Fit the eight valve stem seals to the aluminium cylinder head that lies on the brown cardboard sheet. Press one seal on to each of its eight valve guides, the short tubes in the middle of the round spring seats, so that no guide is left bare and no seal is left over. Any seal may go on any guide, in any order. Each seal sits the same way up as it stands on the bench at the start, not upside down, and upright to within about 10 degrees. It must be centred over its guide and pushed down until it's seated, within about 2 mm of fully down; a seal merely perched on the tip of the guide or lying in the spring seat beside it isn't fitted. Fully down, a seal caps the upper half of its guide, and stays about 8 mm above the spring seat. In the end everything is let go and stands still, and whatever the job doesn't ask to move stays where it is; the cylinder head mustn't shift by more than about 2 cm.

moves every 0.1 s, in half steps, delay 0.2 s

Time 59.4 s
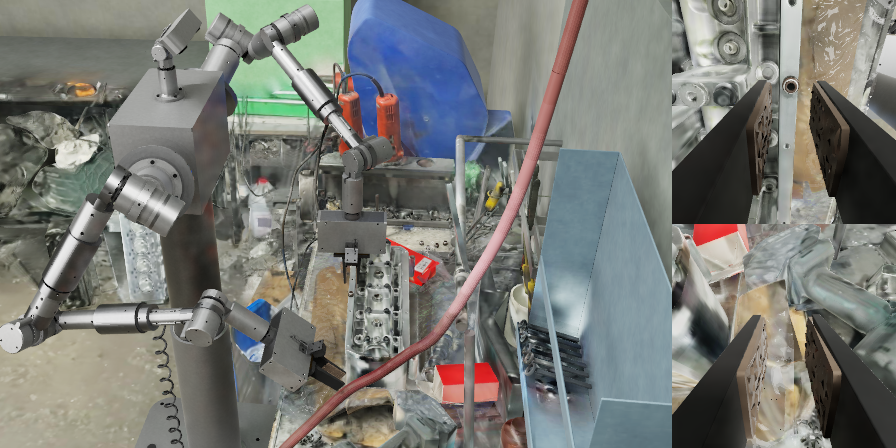C536 R499797523578562494491501400019e351772537 L504789594500600499400500505019e462671663

L507500505e502500502
L524498516500502500500e511496507
L547496531498506500500e522488514
L567494549498508500500e528480523
L581494568498508498500e537474530
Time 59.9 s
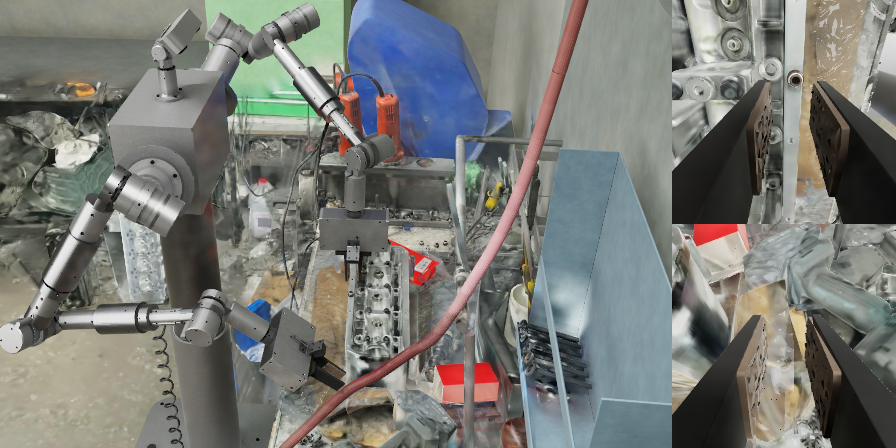C536 R499797523578562494491501400019e351772537 L507788596500600499400500507019e464670665

L591496585496508498500e542470538
L594498599496508500500e547470544
L594502615496510500500e551472551
L589508628496510500500e552472557
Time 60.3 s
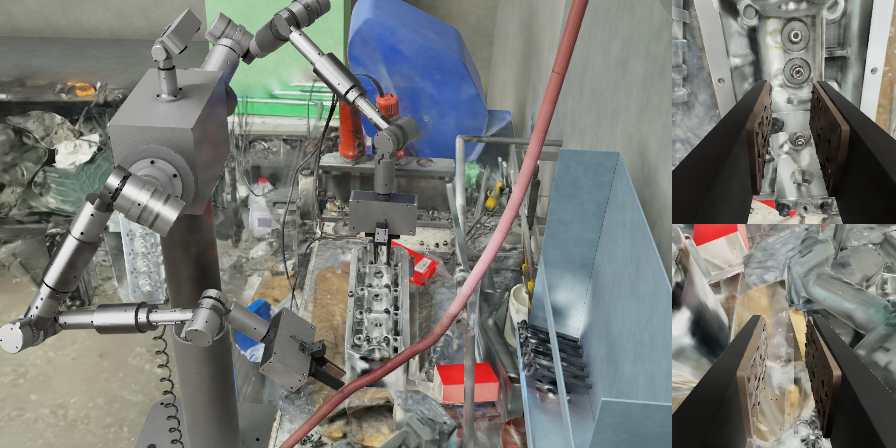C536 R499797523578562494491501400019e351772537 L525787612501600496401501515019e471664672

L578512635496508502500e552474559
L564516638498508502500e548476561
L548520638498508502500e544478562
L535520631496506502500e540482562
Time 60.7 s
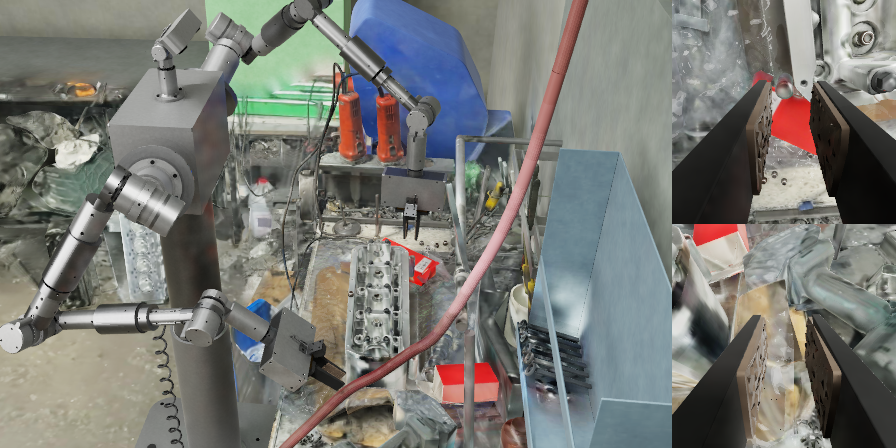C536 R499797523578562494491501400019e351772537 L543789640499600494403501524019e482658683

L524522620496504502500e536484559
L513522605498504504500e531490551
L504518584498504504500e524492542
L500514562e515494533
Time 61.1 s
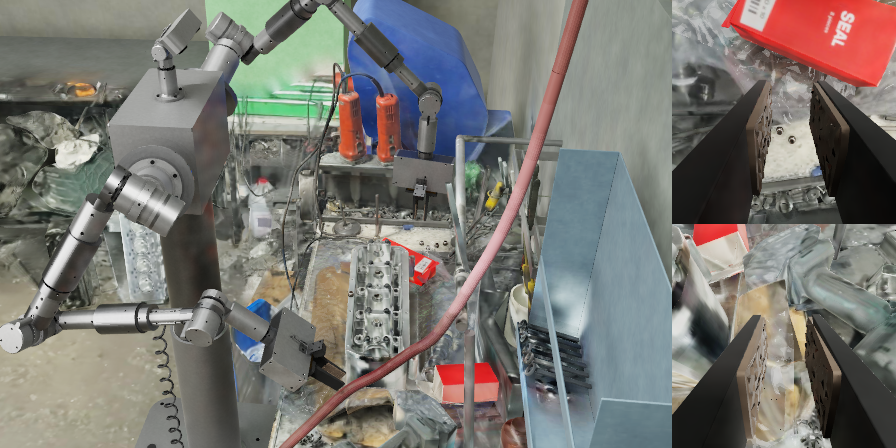C536 R499797523578562494491501400019e351772537 L550794667497600492404500529019e490654696

L500508536e508496519
L499502512e503498506
hold
hold
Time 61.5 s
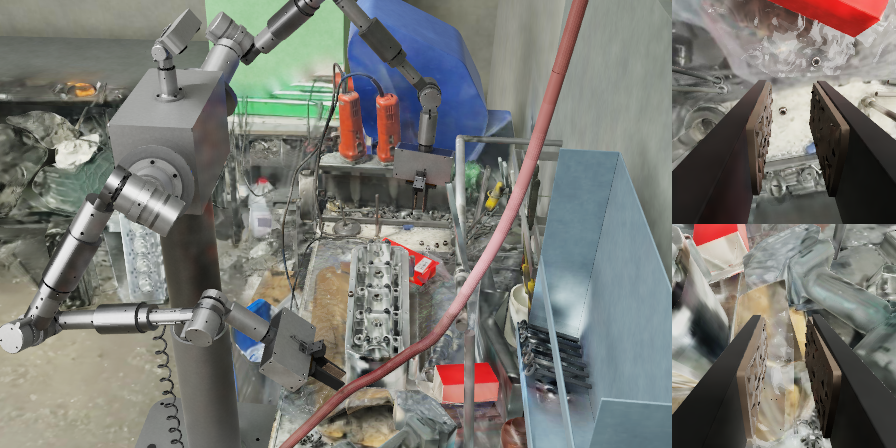C536 R499797523578562494491501400019e351772537 L550796679496600492405499530019e494654702

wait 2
L498520500500506500500e508510501
L490566503498518498500e524536498
L477614506498528498500e538564494
L463638510500530500500e542582494
L457628512500526500500e536578496
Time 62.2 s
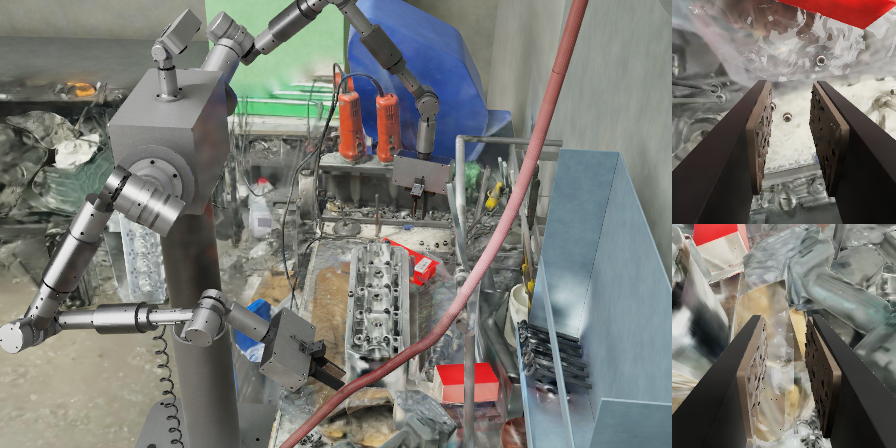C536 R499797523578562494491501400019e351772537 L549806679497600491408501539019e497659702

L465586512500516500500e522552498
L484534506e508520499
L496506500
hold
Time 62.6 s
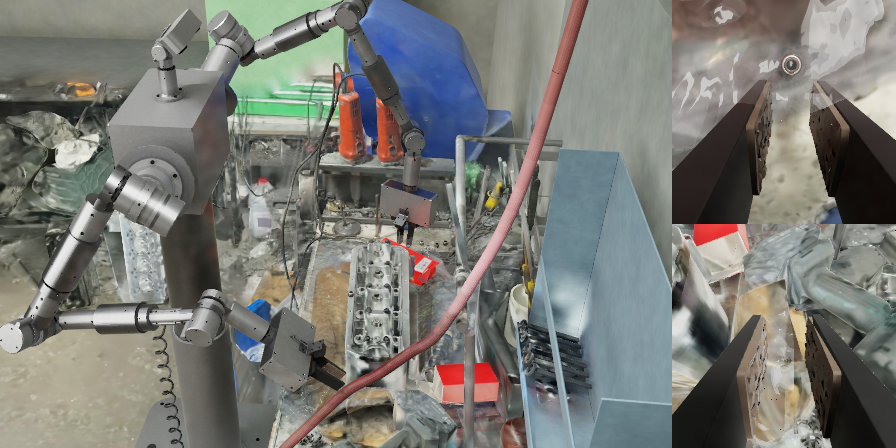C536 R499797523578562494491501400019e351772537 L541828682495600492415500553019e504672701

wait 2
L500502498
L500502496
L498504496
L498504496
L498504496
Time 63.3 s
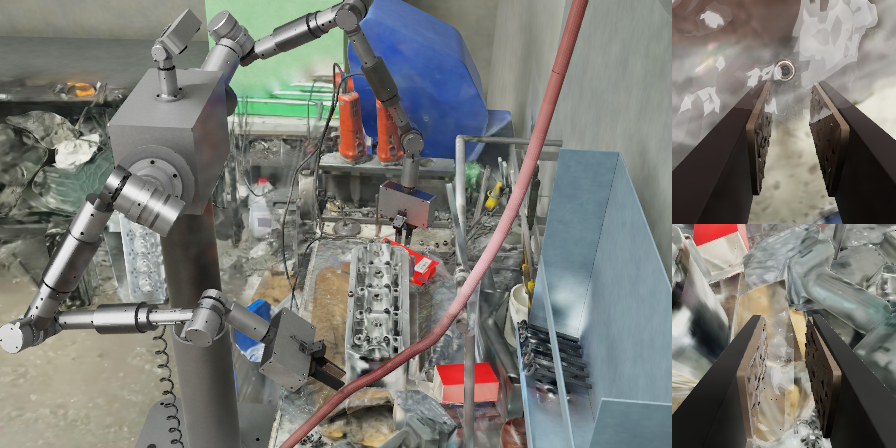C536 R499797523578562494491501400019e351772537 L541829682495600492416500554019e504673700

L498504496
L498504496
L498504496
L498502496
